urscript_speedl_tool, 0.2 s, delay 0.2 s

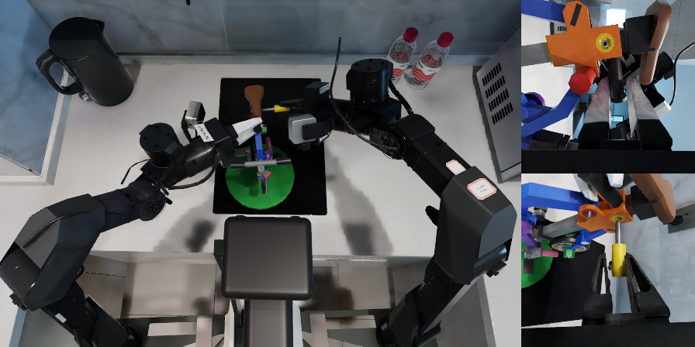R 45 607 344, -81 44 39, -8 -73 67, 12. L -16 597 302, 88 -1 47, -4 -100 5, 12. Camera 929, -1 95 32, 100 1 0

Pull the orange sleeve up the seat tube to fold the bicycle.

speedl(in_tool([0.002, -0.002, 0.002, 0.00, 0.00, 0.00]), a=5) # right
rq_move(255) # right
speedl(in_tool([0.000, 0.000, 0.000, 0.00, 0.00, 0.00]), a=5) # left
rq_move(255) # left
